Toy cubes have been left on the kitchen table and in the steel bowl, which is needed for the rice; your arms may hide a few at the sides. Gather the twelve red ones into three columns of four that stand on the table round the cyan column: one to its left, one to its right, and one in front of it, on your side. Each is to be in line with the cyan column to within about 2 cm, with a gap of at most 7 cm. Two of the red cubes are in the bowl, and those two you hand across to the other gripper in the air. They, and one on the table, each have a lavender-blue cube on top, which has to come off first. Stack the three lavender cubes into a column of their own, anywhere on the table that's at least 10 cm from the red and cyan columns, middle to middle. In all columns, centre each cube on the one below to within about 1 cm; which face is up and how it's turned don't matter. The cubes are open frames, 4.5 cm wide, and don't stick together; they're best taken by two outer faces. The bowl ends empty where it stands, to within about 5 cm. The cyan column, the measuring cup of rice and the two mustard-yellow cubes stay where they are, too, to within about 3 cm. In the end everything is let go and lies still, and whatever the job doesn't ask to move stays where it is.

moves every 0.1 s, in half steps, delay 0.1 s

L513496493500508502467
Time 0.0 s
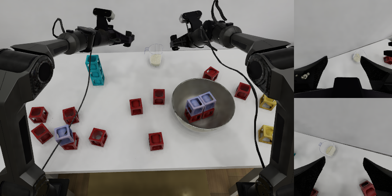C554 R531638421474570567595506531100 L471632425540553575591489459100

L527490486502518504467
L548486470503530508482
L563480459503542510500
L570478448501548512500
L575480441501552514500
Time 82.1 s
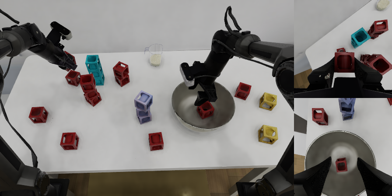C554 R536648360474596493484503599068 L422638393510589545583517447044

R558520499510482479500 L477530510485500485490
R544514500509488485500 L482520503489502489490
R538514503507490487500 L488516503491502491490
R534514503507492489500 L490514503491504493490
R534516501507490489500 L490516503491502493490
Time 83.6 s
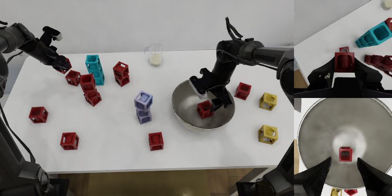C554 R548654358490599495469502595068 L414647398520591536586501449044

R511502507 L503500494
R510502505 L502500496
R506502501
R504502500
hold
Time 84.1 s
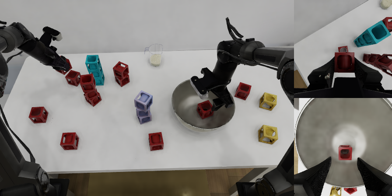C554 R550654359491600496468501595068 L414647397522591534585499448044

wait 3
R500518502502496502500 L507526513
R500534504502494502500 L514548527502500502490
R501544506502492502500 L517558535
R499542506 L517546533
R498544502 L510530525
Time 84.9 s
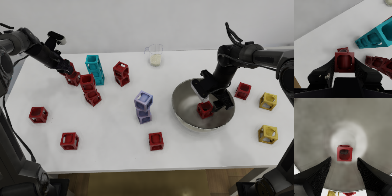C554 R551658359491600498465499593068 L416654399523592533585498448044

R498542500 L505518518506500501490
R498542498 L501512512
R498538498 L503508510
R496532496 L502510506
R496528496 L502510504
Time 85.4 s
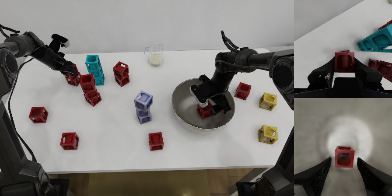C554 R551665360491600498463498593068 L416658402523591535585499448044

R496528496 L504512504
R496528496 L504512502
R496528496 L504512502
R496522494 L504510502
R498514494 L504508500
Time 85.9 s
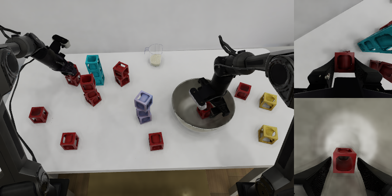C554 R551669360491600499463498593068 L416659402523591535585499448044

R498510494 L504506500
R496510496 L504506500
R496510496 L504504500
R496510496 L504504500
R498506496 L502504500
R498504498
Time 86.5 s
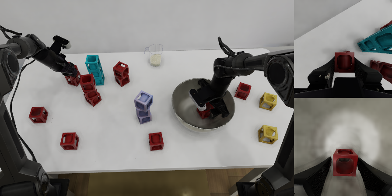C554 R551670359491600497464499593068 L417660402522591535585499448044

hold
hold
hold
hold
hold
R500500500500500500460 L500500498498500500524
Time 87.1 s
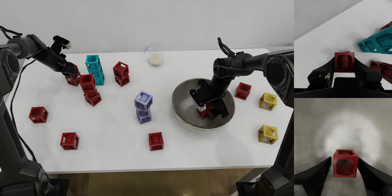C554 R550670359491600497464499593068 L417660402522591536585500448044

R500498500500500500460 L500500500498500500524
R500480500500500500468 L500478498500500502518
R498460502500500500476 L500456496
R498426502500506502476 L498418494505496510500
R498398502501510506476 L498388494507494517500
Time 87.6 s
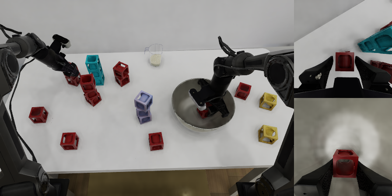C554 R550668359491600497464500593045 L417657402521591536586501448067

R480404504497522512490 L501384490512490529500
R462422503496532518490 L506392481517488537500
R446442503492538523490 L517414468521488538500
R436452503492540525490 L525432460525488538500
R428454504490538527490 L535446459531494532500
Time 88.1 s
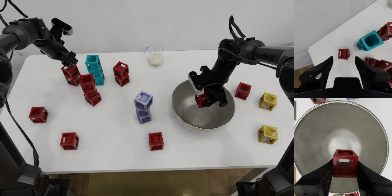C554 R545654361481598497481499598045 L419638397499590545585524454067

R424456502490538527490 L543450460534500525500
R422456503488536527490 L553456467538510517500
R422456501486536525490 L562460473541518509500
R422456501484534525490 L570470478538528501500
R422458499482534526490 L575476482536536495500
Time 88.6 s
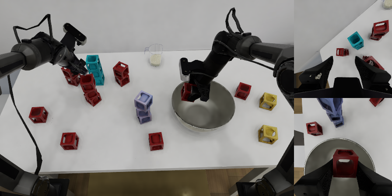C554 R530647362463593498507505600045 L430631388489577563578546457067

R423460496480532526490 L579484481531540489500
R423462496480532526490 L582488477527542486500
R425460494478530526490 L584492471523544482500
R425458494476530526490 L582492467520544480500
R425456494474528526490 L579492461518544478500
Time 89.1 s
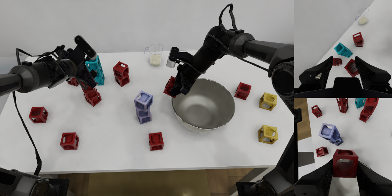C554 R516640362447585498527520594045 L446631382515565575568548445067

R425456492474526526490 L577492457516544479500
R425456490472526526490 L572490452514542477500
R425456488472524526490 L568488448514542475500
R423456488470522527490 L563482442514540473500
R423456488468522527490 L559478439514540473500
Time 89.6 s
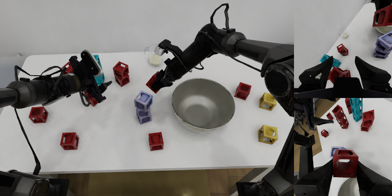C554 R501634362433574496540541582045 L461632371546554570556544430067

R429460488470520525490 L551474442514536473500
R437466487472516522490 L544472448514530477500
R447470490477512518490 L534474455512524479500
R465478493485508513490 L522478472511516487500
R471486494489506509490 L514478479509512487500
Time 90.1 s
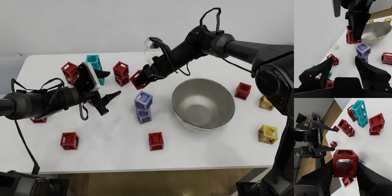C554 R489629361423563493543561567045 L471629360568540561547539421067

R474490496491504509490 L510478481507512489500
R474494496491504509490 L510480481507512489500
R474492498493504509490 L510482481507510489500
R476492500493506507490 L509482483507508489500
R478492500493506507490 L509484485505508492500
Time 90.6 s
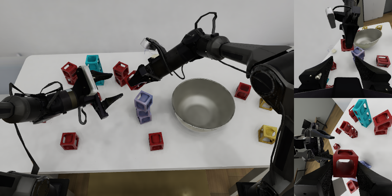C554 R485629360419559492543567561045 L473626356575533557544539419067

R480492500495504506490 L507484487505506492500
R480492500495504506490 L507484487505506492500
R486490499496502504490 L503488492505504494500
R490490499 L502488498504502496500
R492490501 L500492500
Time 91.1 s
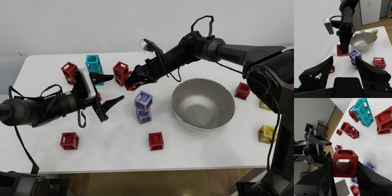C554 R482630360418556492543571556045 L474625353579528555543539418067

R492488501 L498492502
R494488499 L498492502
R494490499 L500492502
R498494498 L500494502
R498494500 L500494500
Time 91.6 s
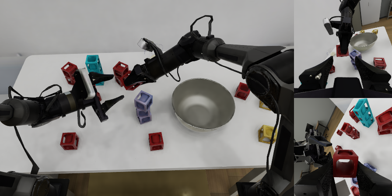C554 R481629360418556492542571556045 L474624353579527555543539419067

R500496500 L500496500
hold
hold
hold
L516506519498496494500
L529510534495494488500
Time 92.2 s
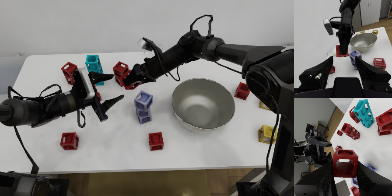C554 R481629360417556492542571556045 L474624353579527555544539419067

L525510536495492488500
L525508534497494492500
L526508528
L528508526
L524508522
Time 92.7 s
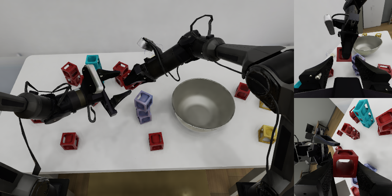C554 R481629360417556492542571556045 L480625359579524557548533419067

L520508518
L515510517
L513512517
L513516517
L513516517
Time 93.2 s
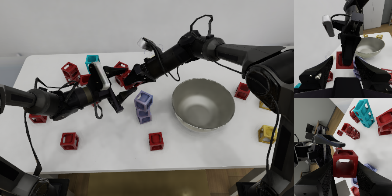C554 R481629360417556492542571556045 L484625361580522557548533419067

L509516513
L505514510
L501512506
L501512506
L499512506
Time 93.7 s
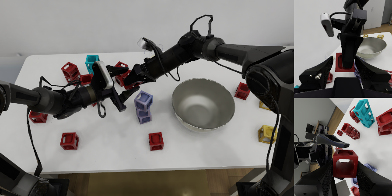C554 R481629360417556492542571556045 L485626362579522557548533419067

L499512506
L498510504
L500506502
hold
hold
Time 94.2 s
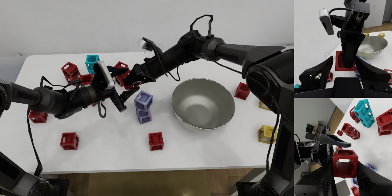C554 R481629360417556492542571556045 L485627363578524557549534419067

hold
hold
L500500500500500500460
L500500500500500500460
L500500500500500500467
L498500500500500500476
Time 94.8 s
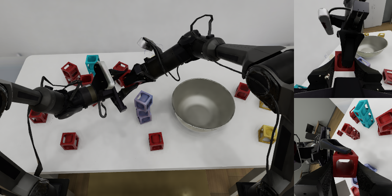C554 R481628360417556492542571556045 L485627363579524557548534419044

L498500500500500500476
L498500502500500500476
L500500500
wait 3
R500500498500500500524 L500500502
R500500498500500500524 L500500502
R512494501500500500518 L500498500
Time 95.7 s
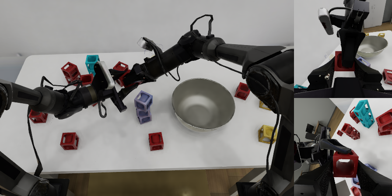C554 R481628360417556492542571556058 L485627363578524557548534419044

R522488504
R541476505 L499488508504494506490
R557468511 L498476518509488511490
R569474510503506494500 L489454533511476517490
R573482508503508488500 L482438544512468521490
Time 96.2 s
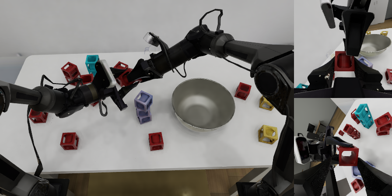C554 R487623360417555491541571557068 L485626365575527561550538422044

R575504504502512476500 L466434545506462522490
R576520500501516466500 L453438540498458520490
R578530501503520460500 L440452529487458517490
R579534507506524457500 L433462520479460516490
R582530515511528459500 L429480510471464514490
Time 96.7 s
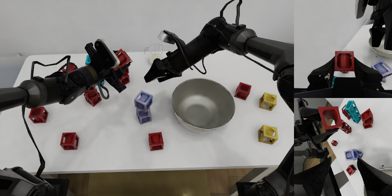C554 R501623358428569497556561556068 L476615374551536578561548437044

R584526519515530461500 L428492504467468513490
R584520523517530462500 L424504500463470509490
R584516525519530464500 L418512499461472509490
R585510529521528466500 L419518497460476505490
R583506529523528468500 L423522492460480503490
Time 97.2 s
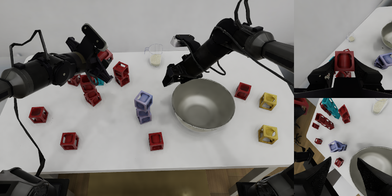C554 R517626358449585514578538550068 L461615376529559575570540441044

R583502531526528472500 L427524488460484499490
R581500531528528474500 L430528484458486498490
R556498527523520482500 L455522486470492497490
R552498528521518486500 L464520483471498492490
R548498526521518488500 L468518483473502488490
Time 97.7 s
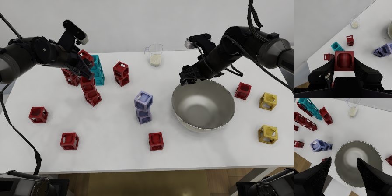C554 R531627361469589532589516542068 L446619374521577560577525441044

R548496526521518488500 L470518482473504486490
R538496523517514491500 L483512485481502490490
R532500521515510493500 L489510489487504489490
R528504520514508495500 L489510493491504489490
R526504520514508497500 L490512495493506489490
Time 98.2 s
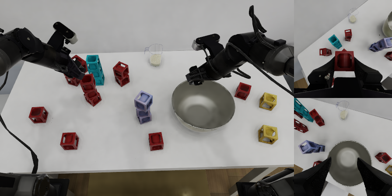C554 R538627362477588541593506537068 L441622371527583549578511438044

R524502518514508497500 L492510497493506489490
R524502518514508497500 L494510497493506489490
R524502518512508497500 L494510495493506489490
R522502518512508497500 L494508495495506488490
R517500517510506499500 L496504496497504490490
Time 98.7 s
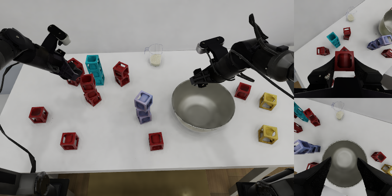C554 R542629363481587546594502535068 L438625370534583544576503435044

R511498517510504499500 L502502498498502494490
R507496515508504499500 L504502498
R505494516508504501500 L504500498
R503494514506502501500 L504500498
R503494514506502501500 L504500498
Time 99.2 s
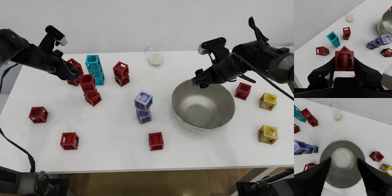C554 R543629363483586548594500534068 L437625370536583543575502434044

R503496510 L504500498
R501498508
R500500504
hold
hold
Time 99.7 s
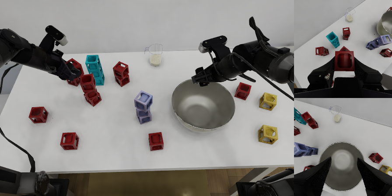C554 R543628365482585550594500533068 L437625370537582543575501434044

hold
L511518513
L520532522500502498490
L524538528
L520534528
L516528525
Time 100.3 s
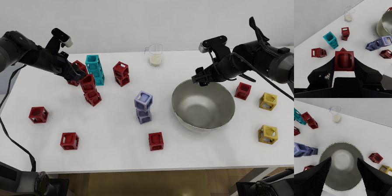C554 R544628365482585550594500533068 L440630373539583541575497434044

L512522521
L507522513
L505520510
L502520506
L500522504
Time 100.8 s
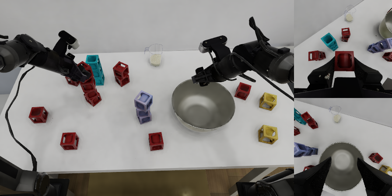C554 R544628365482585550594500533068 L443634376539582541575498434044

L500524504
L500520502
L500514502
L500508500
L500506500
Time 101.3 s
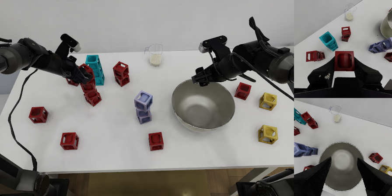C554 R544628365482585550594500533068 L443636376539582542575498434044

L498506500
L498504500
hold
hold
hold
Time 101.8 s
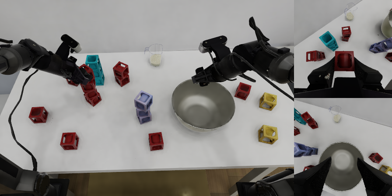C554 R544629365482585550594500533068 L443637376538582542575499434044

hold
R508502501500502504500 L500500500502500500524
R514502503501504508500 L500500498500500500524
R519502510501506516500 L500478496500500498518
R519498516506506522500 L498456496
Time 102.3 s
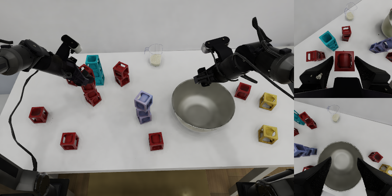C554 R546630365482585550595502531068 L443637376538582542575499434066

R518496521510508523500 L499428494496496496500
R516494523512508521500 L499412492492494497500
R514492523511508517500 L499416490490492497500
R516490527511510515500 L503418486484486497500
R521492530513512513500 L509418483476478498500
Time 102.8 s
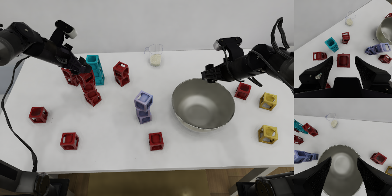C554 R550630369474579555596514525068 L443624376538582542577496437067

R516496525511508509500 L509438485480482500500
R518498527511510509500 L528466476476478502500
R522500528511512509500 L545490468470476503500
R531502532513516509500 L561504463466472503500
R535502533513518507500 L563514463468472505500
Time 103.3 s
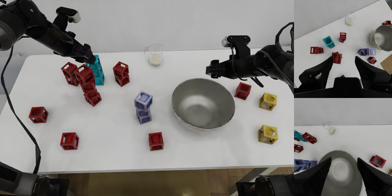C554 R554630374474573563597519517068 L450615373533588533586486450067

R537504531512520505500 L561526461471472508500
R537506531510520503500 L559530463475472510500
R536510527508520501500 L557530461479474512500
R538512525506520501500 L555530461481476514500
R540516521506520499500 L553530459485476513500
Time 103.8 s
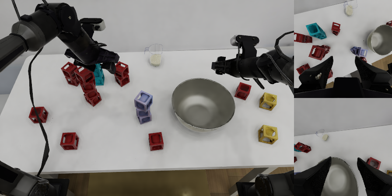C554 R562632380481568571598521505068 L464620364524595521593484468067

R540516519504520500500 L553532459487476513500
R539520515504520498500 L551532458491478515500
R539520513502520496500 L548534456491478515500
R541522511499520494500 L544536454495478514500
R541524509498520494500 L542538452497478516500
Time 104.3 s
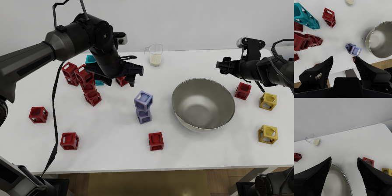C554 R570637383493567574598520491068 L477626355514597517598489482067

R541526505498520494500 L542540452499478516500
R538528501496520494500 L542540454503478514500
R538530497496520494500 L541542456507478511500
R536530495494520495500 L543542458509478511500
R536530493492520495500 L543544460513480509500
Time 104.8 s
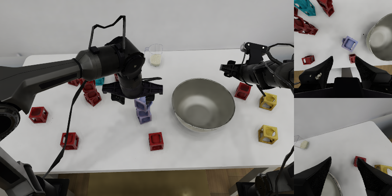C554 R577643384506569572596515478068 L488634344503598518600498496067

R535530491491518493500 L543544460515482507500
R533532489489516491500 L541548462514482503500
R531532485489516491500 L539552465514484503500
R519522490491510493500 L524536480512490501500
R515520489494508495500 L519534484510492501500
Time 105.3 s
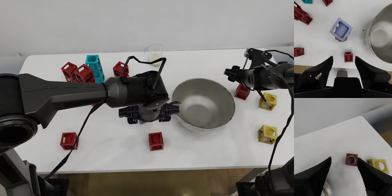C554 R585649382519573566593509464068 L497644334497597526600502507067

R511520489494508495500 L517534487510494499500
R511520489494508495500 L519536486510494499500
R505512494494504497500 L511526493508496499500
R501510494496504498500 L508522497506496501500
R501510494496502498500 L506520498506498501500
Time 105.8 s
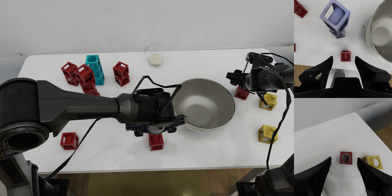C554 R588653379526575561591503458068 L500650330496595530599500510067

R502508496496502498500 L506522498
R499508494496502498500 L504520498
R499508494 L504518500504498500500
R500506496498502498500 L504516500
R500508496496502498500 L504516500
